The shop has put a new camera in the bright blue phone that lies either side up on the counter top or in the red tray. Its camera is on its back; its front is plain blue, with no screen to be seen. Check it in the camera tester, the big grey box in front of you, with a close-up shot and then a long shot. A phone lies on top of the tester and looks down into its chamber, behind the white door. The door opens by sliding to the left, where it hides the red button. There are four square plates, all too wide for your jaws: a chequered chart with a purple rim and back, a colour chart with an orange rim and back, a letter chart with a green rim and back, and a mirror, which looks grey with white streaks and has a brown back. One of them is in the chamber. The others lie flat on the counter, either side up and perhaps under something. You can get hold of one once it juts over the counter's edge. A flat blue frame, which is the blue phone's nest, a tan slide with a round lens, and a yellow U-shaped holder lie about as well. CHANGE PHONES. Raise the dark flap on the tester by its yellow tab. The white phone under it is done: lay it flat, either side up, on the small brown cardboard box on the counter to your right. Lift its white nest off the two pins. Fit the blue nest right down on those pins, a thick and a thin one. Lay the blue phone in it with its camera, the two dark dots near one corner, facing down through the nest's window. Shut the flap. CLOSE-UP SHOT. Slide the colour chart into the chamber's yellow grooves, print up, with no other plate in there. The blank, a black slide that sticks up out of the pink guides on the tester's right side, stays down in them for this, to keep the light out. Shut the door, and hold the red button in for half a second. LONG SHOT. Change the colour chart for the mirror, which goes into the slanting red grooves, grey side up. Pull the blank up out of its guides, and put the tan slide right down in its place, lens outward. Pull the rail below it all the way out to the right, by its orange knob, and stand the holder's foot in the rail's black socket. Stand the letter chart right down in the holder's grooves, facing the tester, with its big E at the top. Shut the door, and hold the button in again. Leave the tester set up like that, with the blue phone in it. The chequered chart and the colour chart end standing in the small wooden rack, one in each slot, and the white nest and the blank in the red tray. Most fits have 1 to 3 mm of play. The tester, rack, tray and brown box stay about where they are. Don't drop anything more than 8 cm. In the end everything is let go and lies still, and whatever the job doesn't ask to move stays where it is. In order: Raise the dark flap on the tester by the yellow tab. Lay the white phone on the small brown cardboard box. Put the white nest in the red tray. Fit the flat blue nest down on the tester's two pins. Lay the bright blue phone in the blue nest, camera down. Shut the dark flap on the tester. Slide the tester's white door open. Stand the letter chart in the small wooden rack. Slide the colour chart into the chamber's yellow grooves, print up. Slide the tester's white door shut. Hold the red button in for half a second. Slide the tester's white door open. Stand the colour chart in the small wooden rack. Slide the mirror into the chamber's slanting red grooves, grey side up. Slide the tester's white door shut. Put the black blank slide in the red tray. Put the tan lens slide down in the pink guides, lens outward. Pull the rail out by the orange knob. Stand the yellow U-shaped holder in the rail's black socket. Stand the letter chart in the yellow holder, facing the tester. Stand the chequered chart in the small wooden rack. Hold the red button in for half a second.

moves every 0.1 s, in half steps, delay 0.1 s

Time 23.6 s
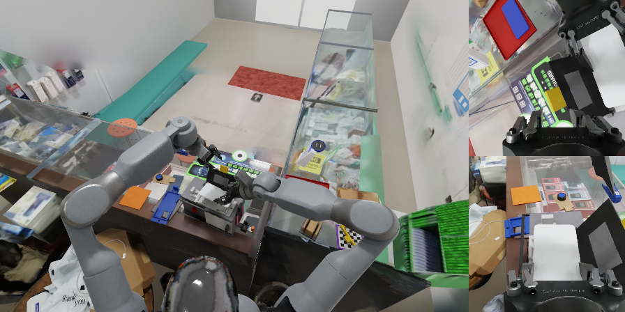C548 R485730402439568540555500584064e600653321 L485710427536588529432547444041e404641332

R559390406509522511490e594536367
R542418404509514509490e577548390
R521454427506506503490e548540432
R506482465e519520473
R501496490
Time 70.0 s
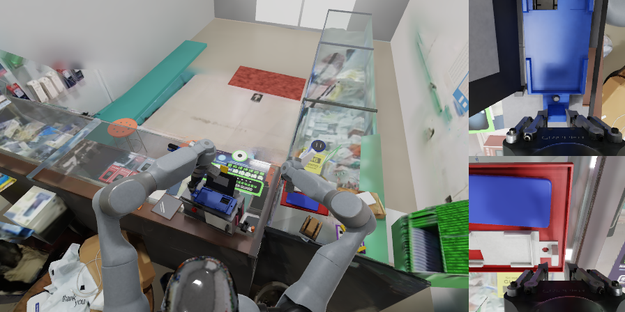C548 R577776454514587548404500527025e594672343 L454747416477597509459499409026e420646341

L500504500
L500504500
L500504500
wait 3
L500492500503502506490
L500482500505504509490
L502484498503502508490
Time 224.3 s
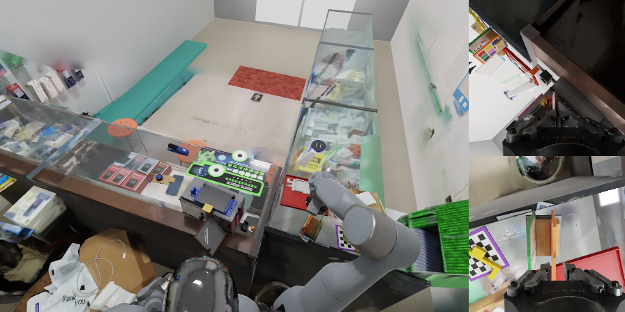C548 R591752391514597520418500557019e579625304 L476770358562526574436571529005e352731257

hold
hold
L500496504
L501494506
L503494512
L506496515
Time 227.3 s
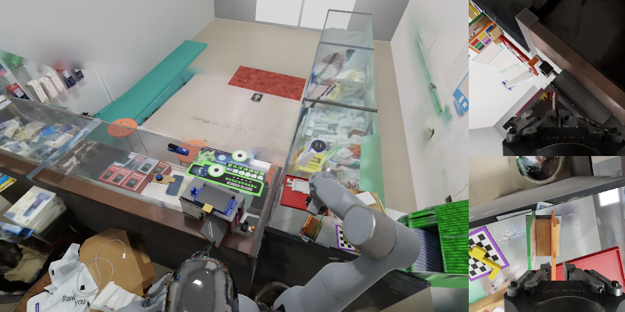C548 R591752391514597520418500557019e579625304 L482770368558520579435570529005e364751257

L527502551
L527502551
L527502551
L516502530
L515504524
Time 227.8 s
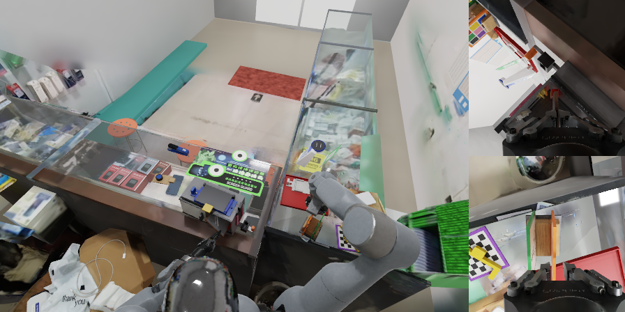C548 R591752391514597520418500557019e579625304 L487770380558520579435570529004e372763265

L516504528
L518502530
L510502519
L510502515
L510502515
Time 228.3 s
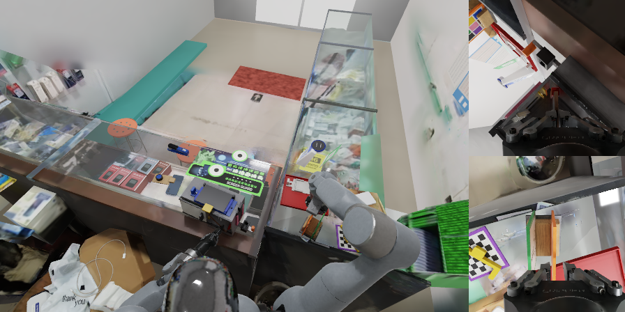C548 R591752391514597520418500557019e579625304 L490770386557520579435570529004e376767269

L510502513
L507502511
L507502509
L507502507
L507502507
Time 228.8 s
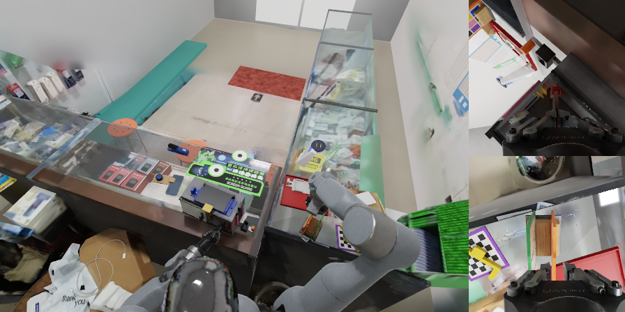C548 R591752391514597520418500557019e579625304 L492770389557520579435570529004e378769272

L507502509
L505502507
L504502501
hold
hold
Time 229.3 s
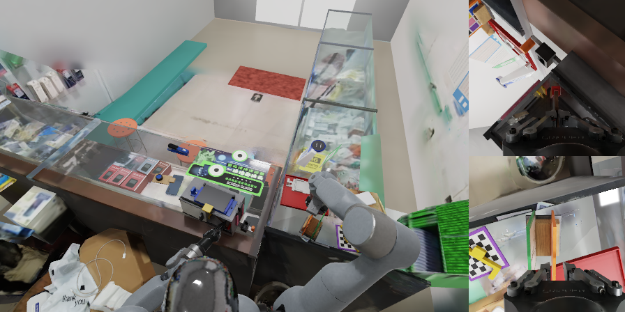C548 R591752391514597520418500557019e579625304 L492770390557520579435571529005e379769273

hold
L502502500500500498516
L502502500500500498516
L500502498500500500513
hold
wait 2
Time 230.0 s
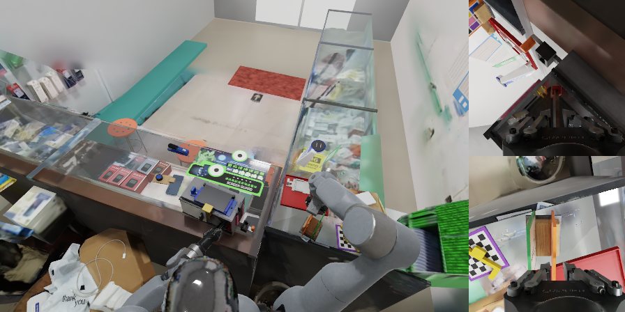C548 R591752391514597520418500557019e579625304 L492770390557519580436571529019e378768272

hold
L490498485
L480494470
L467484458
L458474453
L472480469
L464460486
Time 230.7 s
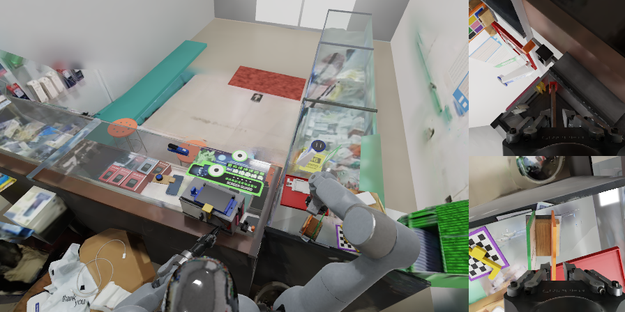C548 R591752391514597520418500557019e579625304 L485768382557520579435571529019e369759266

L441438493
L427420497
L431420495
L435424496
L441428495
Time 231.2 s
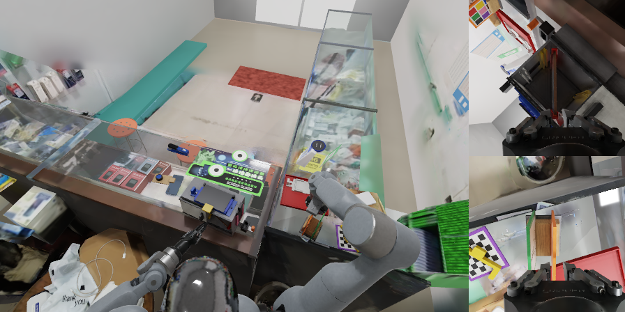C548 R591752391514597520418500557019e579625304 L468752381557520579436571528019e355740263

L455446496502500500540
L468462498502500502540
L484482498500500502540
L496492499500500500521
L502500498500500498510
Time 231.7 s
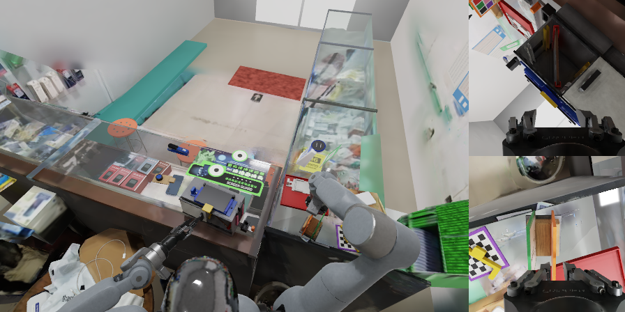C548 R591752391514597520418500557019e579625304 L461744380557520580436571529067e347720263

L500498500
hold
hold
L500512504496502499500e500500502
L501544508485508494500e501506506
L499580512472514485500e501512512
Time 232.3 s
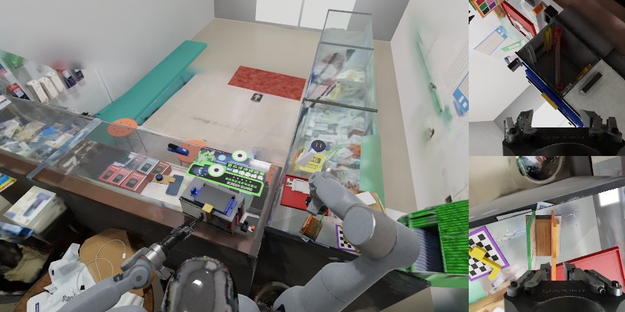C548 R591752391514597520418500557019e579625304 L462747380561521577439574528069e348721263

L494596517463516474500e502516516
L490592519457516465500e503520522
L481570525458512457500e503520526
L472542532464508450500e503518526
L464518537470504451500e503514526
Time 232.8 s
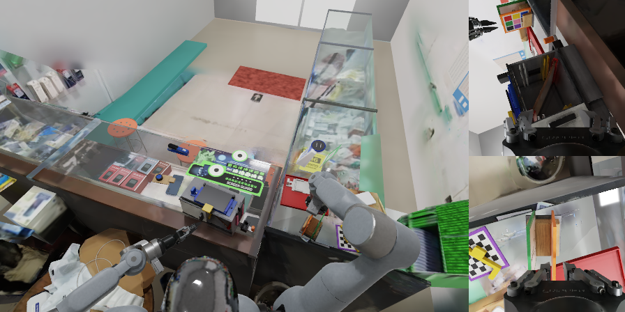C548 R591752391514597520418500557019e579625304 L462763383579519558473596505069e348724268

L460504537477500461500e503510522
L469498528487500475500e502506514
L486502514497500490500e501504506
L495502505
hold
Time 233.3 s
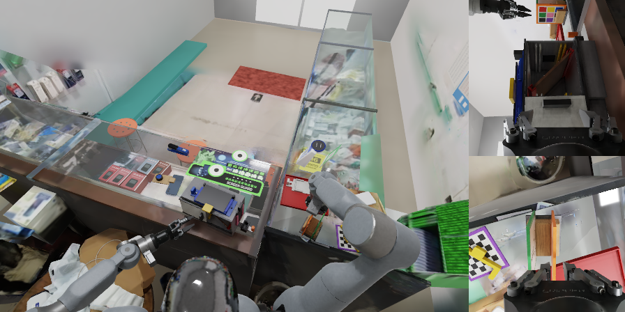C548 R591752391514597520418500557019e579625304 L457763388583509556493600494069e349727272

hold
hold
L511504511
L525506519500498500500
L529506519
L524504517
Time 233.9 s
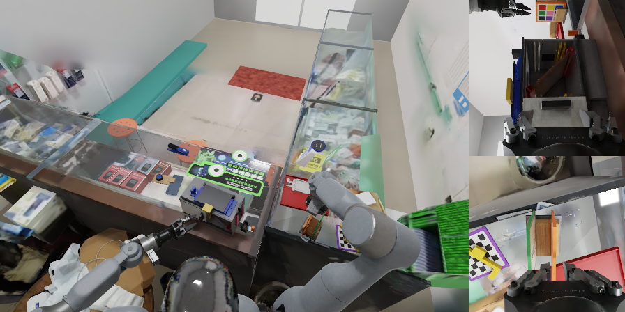C548 R591752391514597520418500557019e579625304 L461764390582509556493600494069e351732273

L522504517
L522502517
L513502510500500500473
L504500503500500500473
L500502500498500502481
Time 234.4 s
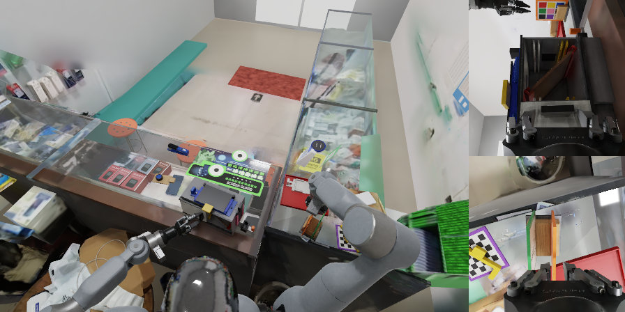C548 R591752391514597520418500557019e579625304 L465765393582509556493600494049e353738275

L500500500500500500494
L500500500500500500494
L500500500500500500494
L519500492500500500504
L540500481
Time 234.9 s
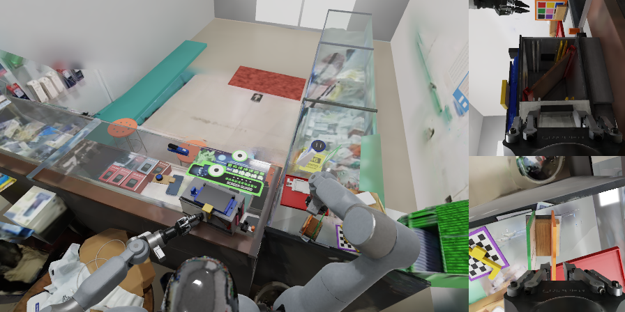C548 R591752391514597520418500557019e579625304 L465765393582509556493600494049e354739275

L559500472
L567500470
L551500475
L549500476
L555500475
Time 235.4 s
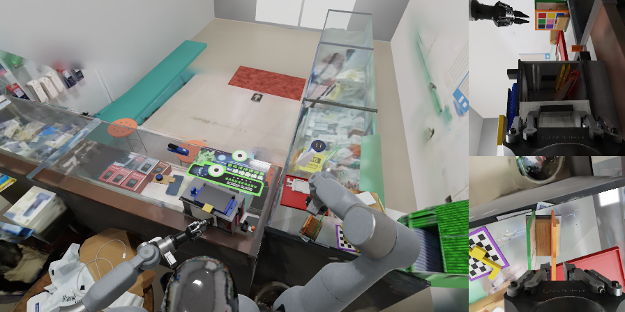C548 R591752391514597520418500557019e579625304 L479765386582509556493600494049e357745276

L553500475
L542500481
L534500484
L529500486
L523500491
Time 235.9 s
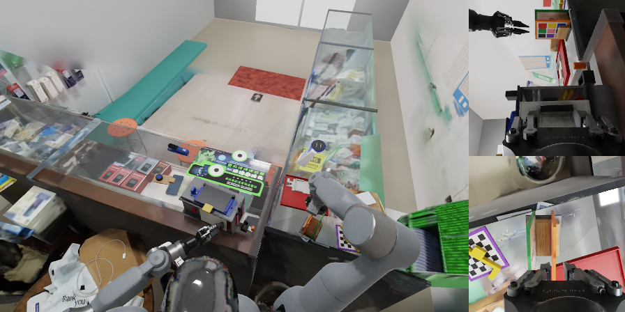C548 R591752391514597520418500557019e579625304 L490765381582509556493600494049e361750276

L519500492
L515500494
L513500494
L510500497
L508500497
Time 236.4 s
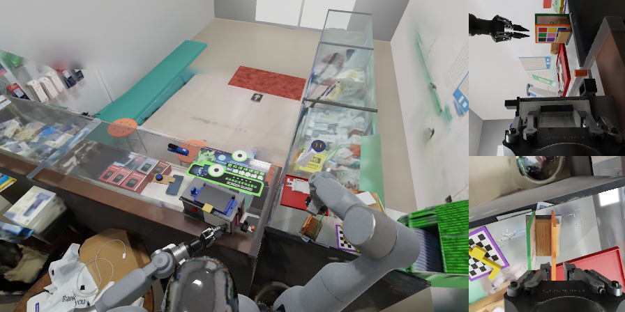C548 R591752391514597520418500557019e579625304 L493765380582509556493600494049e363753276

L510500497
L512500497
L512500497
L506500499
hold
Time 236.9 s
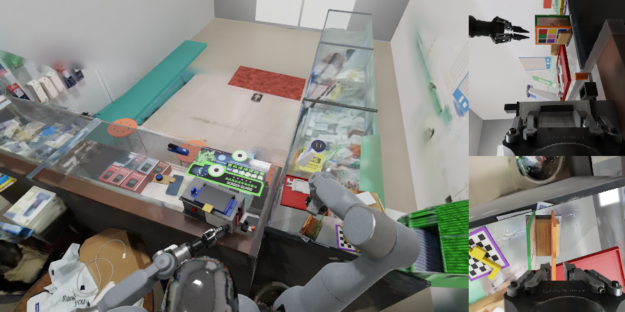C548 R591752391514597520418500557019e579625304 L495765379582509557493600494049e363754276

hold
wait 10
L502500498500500500519
L502500498500500500519
L504500498500500500515
hold
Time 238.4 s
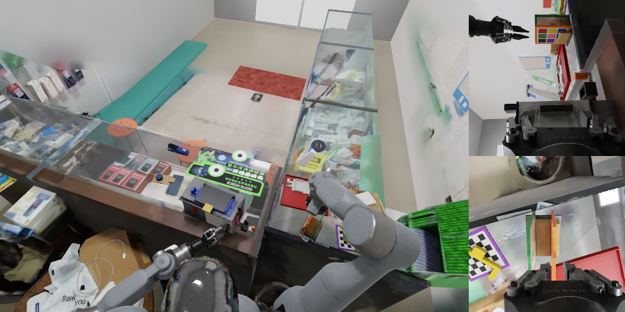C548 R591752391514597520418500557019e579625304 L495765379582509557493600494067e363754276

hold
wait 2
L487498492
L476498483
L472498483
L482498488
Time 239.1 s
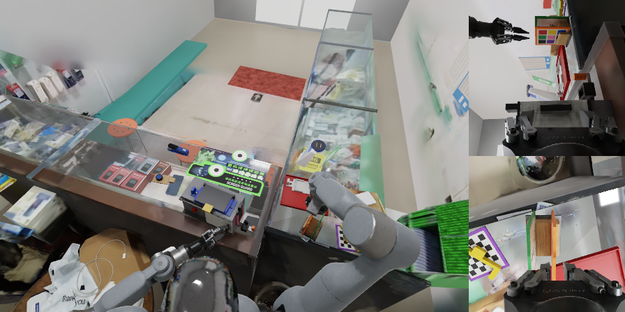C548 R591752391514597520418500557019e579625304 L492764376582509557493600494067e361751274

L487496492
L487496492
L487498492
L489498493
L489498493
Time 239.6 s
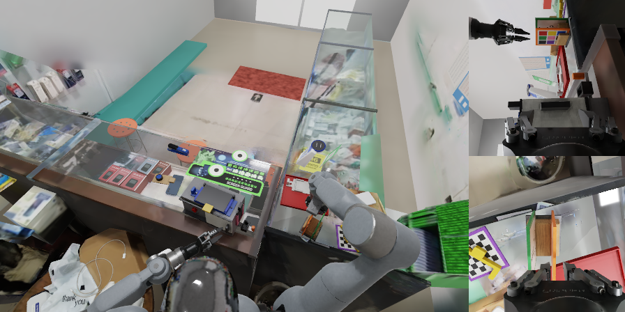C548 R591752391514597520418500557019e579625304 L489764374582509557493600494067e358746272

L489498493
L489500493
L494498497
hold
hold
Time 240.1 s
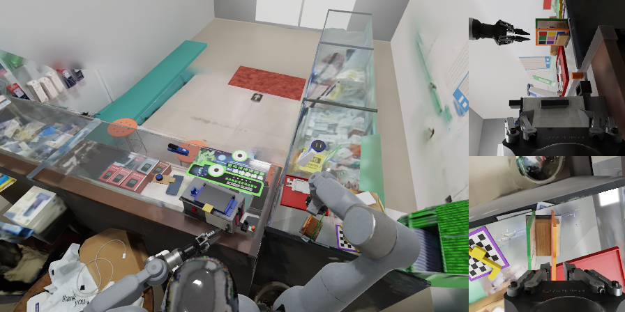C548 R591752391514597520418500557019e580625304 L487764373582509557493600494067e357744271

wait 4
R489500495499504506500e504502498
R462496487497514521500e517504488
R431488480496522535500e531508474
R407476481498524545500e540512465
R397466481496522549500e542514463
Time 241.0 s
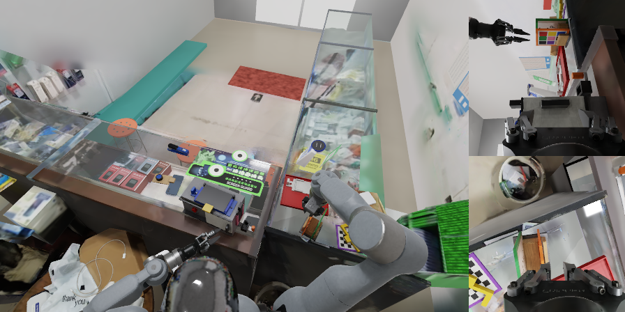C548 R578750387494598516429484569019e584627301 L487764373582509557493600494067e356744271

R405462484496516545500e536514469
R438470492498510529500e524510479
R478484499499504510500e511504491
R494494503
R500498504
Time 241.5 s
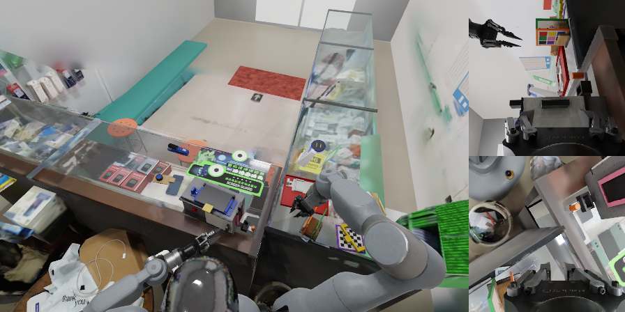C548 R564745384474595515440472575019e590629296 L487764373582509557493600494067e356744271

hold
hold
R486504500499502506500e508506501
R451518496497508525500e529524508
R406534492492518547500e555548517
R371538486484528566500e575572523
